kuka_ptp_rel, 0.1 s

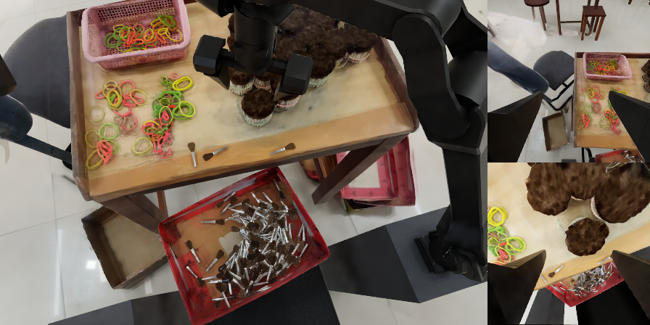R joints 35 129 118 -79 0 65, 358 -58 101, 0 1 -100, -50 -86 -1, 86. L joints 0 71 74 -44 -1 -1, 355 312 290, 76 1 -65, 2 -100 1, 85. Camera 51 42 577, 34 -9 -94, -27 -96 0

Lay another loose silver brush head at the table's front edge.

R: PTP_REL {A1 0.06, A2 0.15, A3 0.19, A4 -0.06, A5 0.12, A6 -13.71}
R: GRIP(40.7)
L: GRIP(85.6)
